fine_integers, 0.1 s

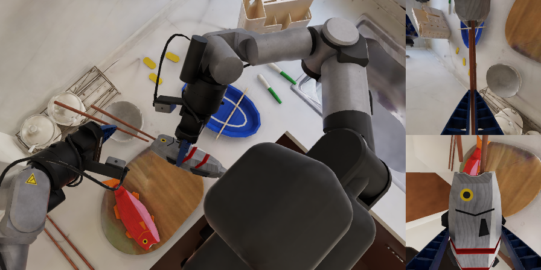R 263 -24 407, -24 67 -71, 26 -66 -71, 77. L 439 66 430, 11 -71 -69, -24 66 -71, 6. Camera 141 30 1240, 15 -15 -98, -70 -71 0
26336,-2448,40678,-23192,-4345,1605,7709,43880,6554,42961,-4106,28562,-12283,561

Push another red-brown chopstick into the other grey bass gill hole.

26341,-2448,40680,-23193,-4348,1597,3625,43417,6234,42420,-4141,28616,-12249,0
